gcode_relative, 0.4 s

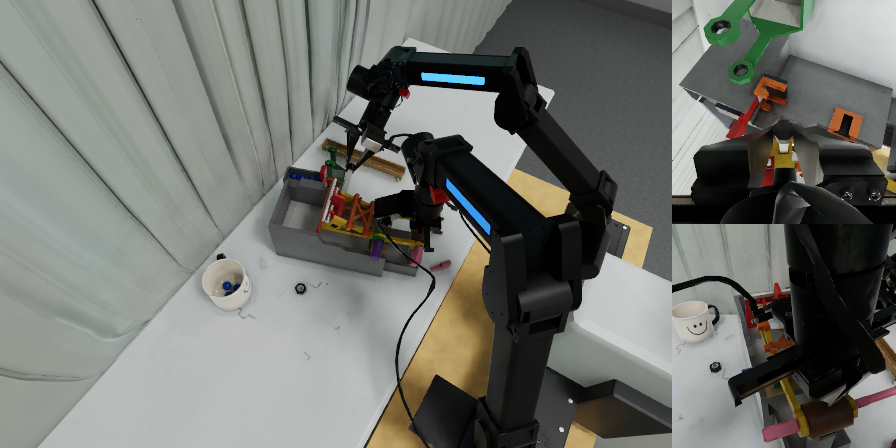R 505 -90 152, 2 76 -66, -86 -33 -40, 20. L 289 -28 156, 0 -11 -99, -50 86 -10, 0. Camera 192 420 874, 30 -42 -86, -83 -56 -1

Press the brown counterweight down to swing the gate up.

T1 G91 G1 X-1.9 Y5.6 Z0.3 A0.0 B0.0 C0.0 S0.0
